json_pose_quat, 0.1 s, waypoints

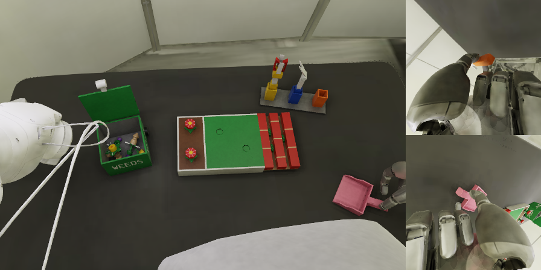R 348 -372 48, -33 17 -93, -76 54 37, 37, tips -52 -67 199, -48 -112 199, -28 -73 100, -8 -77 94, 10 -85 84. L 541 477 120, 42 7 -90, -19 98 -1, 16, tips -46 80 192, -46 105 190, -28 77 99, -7 79 94, 11 86 83. Camera 174 71 766, 45 -2 -89, -4 -100 0
{"right": {"position": [0.348, -0.372, 0.048], "rotation": [0.109, 0.455, -0.870, -0.157], "gripper": 0.037, "thumb": [-0.052, -0.067, 0.199], "index": [-0.048, -0.112, 0.199], "middle": [-0.028, -0.073, 0.100], "ring": [-0.008, -0.077, 0.094], "little": [0.010, -0.085, 0.084]}, "left": {"position": [0.541, 0.477, 0.120], "rotation": [0.218, -0.094, 0.971, 0.014], "gripper": 0.016, "thumb": [-0.046, 0.080, 0.192], "index": [-0.046, 0.105, 0.190], "middle": [-0.028, 0.077, 0.099], "ring": [-0.007, 0.079, 0.094], "little": [0.011, 0.086, 0.083]}}

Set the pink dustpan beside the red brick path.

{"right": {"position": [0.345, -0.370, 0.039], "rotation": [0.109, 0.456, -0.870, -0.155], "gripper": 0.040, "index": [-0.048, -0.111, 0.198]}, "left": {"rotation": [0.218, -0.093, 0.971, 0.014], "gripper": 0.000}}
